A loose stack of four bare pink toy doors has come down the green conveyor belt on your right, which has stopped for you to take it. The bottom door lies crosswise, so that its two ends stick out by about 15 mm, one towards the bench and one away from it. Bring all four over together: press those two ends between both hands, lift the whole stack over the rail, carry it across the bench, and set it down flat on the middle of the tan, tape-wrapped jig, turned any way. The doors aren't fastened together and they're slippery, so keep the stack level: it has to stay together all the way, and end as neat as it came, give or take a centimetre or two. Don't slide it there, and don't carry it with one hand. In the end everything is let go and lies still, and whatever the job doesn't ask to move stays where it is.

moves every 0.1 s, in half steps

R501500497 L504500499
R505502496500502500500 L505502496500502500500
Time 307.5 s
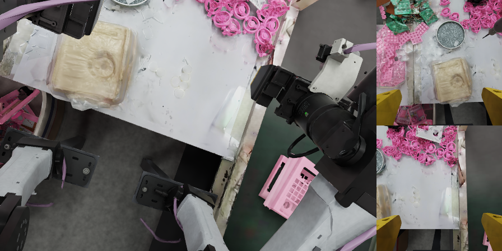C576 R576615268512590542595503468094 L481612300520588543592498462094

R514504486501508504495 L520504486500508500500
R525508476502514506495 L536508476499516503500
R545514453502524510488 L566514458499528503500
R555516441505528513491 L583516443501536504500
R569520423506536515483 L607522426501546504500
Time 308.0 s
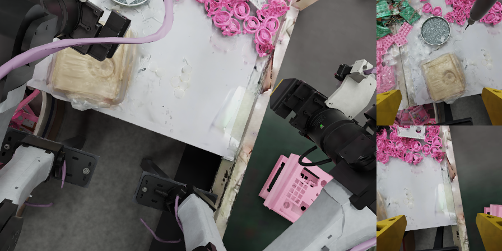C576 R586618259514591539588507452079 L493615293525590536583499445094

R575524414509540518487 L621526418503550503500
R582530410510544520480 L631532417503554503500
R584534411510544522487 L634536418502554506500
R588540416510544522480 L635538422504552505500
R591550419509544524487 L638542425503552503500
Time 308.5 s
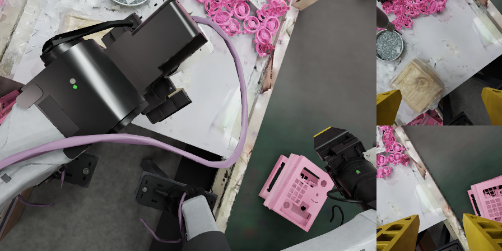C576 R606625238517592536562519424047 L521622274535591522551501414094

R591552419511544524480 L641552426501552504500
R593552418510546522487 L643552425501554504500
R595550417510548522480 L647554424501556504500
R598546419511552519487 L648552421501560502500
R601542417511554517483 L650546421502564499500
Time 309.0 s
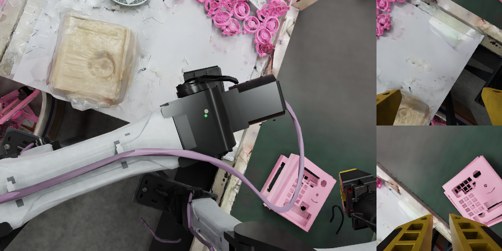C576 R625638219514593533528528408016 L549637258532594506514502401094

R601542415511556517489 L655538417500568496500
R599544416511556517487 L651538414500568494500
R597546417510558520494 L648542410499570496500
R586546423510554520500 L633544416497566497500
R580546428508552521500 L622544420496562500500
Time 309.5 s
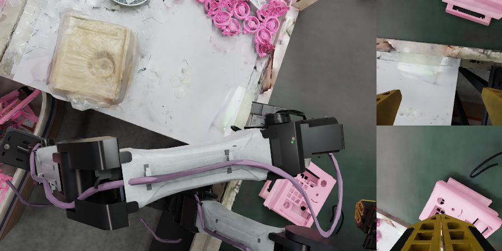C576 R646649201516594532492533406000 L579648242531595492473501404094

R560546439507546519500 L599544429496556501500
R546546446506542521500 L582544433497550503500
R526546460506532521500 L557546442496542506500
R519544470508526521500 L541548450496534508500
R502542482508520521500 L523544464496524508500
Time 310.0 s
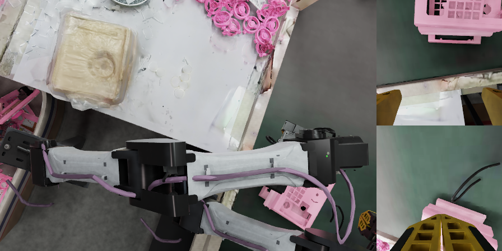C576 R657659191515594531470534411000 L597657233528595485450501414094

R494538489507514519500 L513540472496518508500
R487532499506510517500 L504534477496512506500
R485528501507506512500 L503528480495510504500
R484524504507504512500 L502522482494508502500
R484524504507504512500 L502522482494506502500
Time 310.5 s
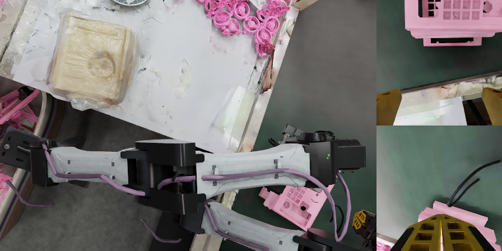C576 R657663191512594532465534413000 L598661231526595484446500416094

R486520503506504511500 L500524483495506504500
R486518503506504511500 L498522484496506506500
R486518503506502511500 L498520484496506506500
R486516503505502509500 L497518486495506504500
R486516503505502509500 L497512486497506503500
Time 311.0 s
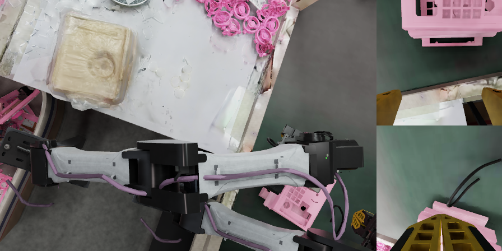C576 R656664191511594532464534413000 L598663231525595483446500416094

R488514502505502509500 L497510486497504503500
R492508501505502507500 L498510488
R493504503 L496508491
R494496502 L499506496
R499492503
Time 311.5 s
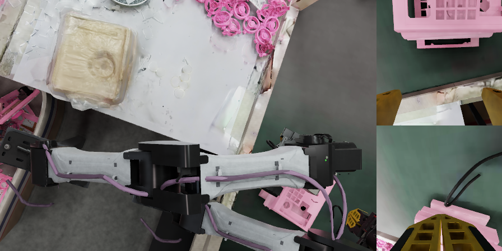C576 R655666191507594534461535414000 L598665229524595482444498417094

R501492502
R502492499 L499496503
R502492499 L501496502
R504492499
R504492499 L501496502
R504494499
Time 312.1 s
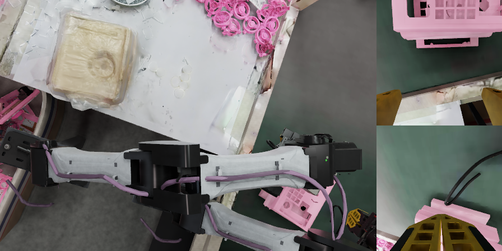C576 R655666191507594535461535415000 L598664229524595482444498417094

R502496499
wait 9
R501506502 L508508499500500496500
R501516502501498497500 L516516496500498494500
R493538503503496503500 L526538488499496492500
R482554504507496508500 L529556481499496492500
R477566507509496512500 L531572469497496493500
